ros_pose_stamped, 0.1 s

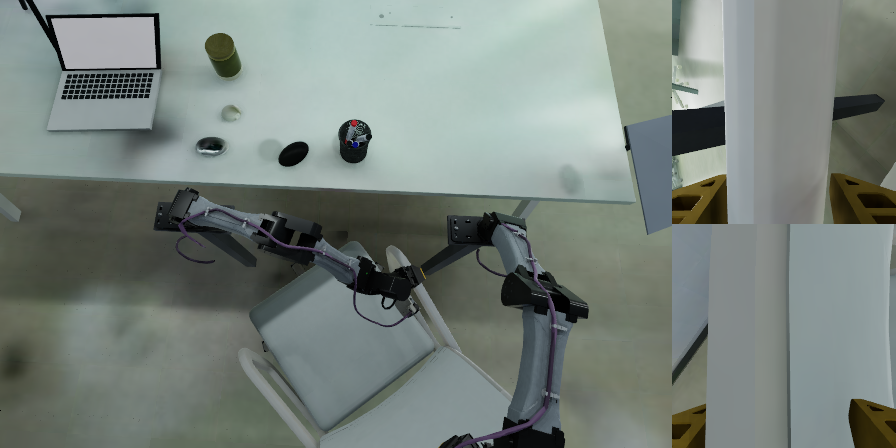R -543 -244 169, -42 32 -85, 78 60 -15, 57. L -128 -229 -122, 15 -76 -63, -38 55 -75, 45. Camera -273 -3 1028, 26 1 -97, 5 -100 0
right_pose: {position: {x: -0.5429, y: -0.2437, z: 0.1689}, orientation: {x: -0.443, y: -0.854, z: -0.050, w: 0.269}}
right_gripper: {position: 0.0567}
left_pose: {position: {x: -0.1283, y: -0.2289, z: -0.1220}, orientation: {x: 0.206, y: -0.879, z: 0.429, w: 0.015}}
left_gripper: {position: 0.0448}

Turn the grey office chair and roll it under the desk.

right_pose: {position: {x: -0.5439, y: -0.2447, z: 0.1717}, orientation: {x: -0.443, y: -0.852, z: -0.048, w: 0.273}}
right_gripper: {position: 0.0499}
left_pose: {position: {x: -0.1303, y: -0.2297, z: -0.1181}, orientation: {x: 0.207, y: -0.877, z: 0.433, w: 0.016}}
left_gripper: {position: 0.0380}
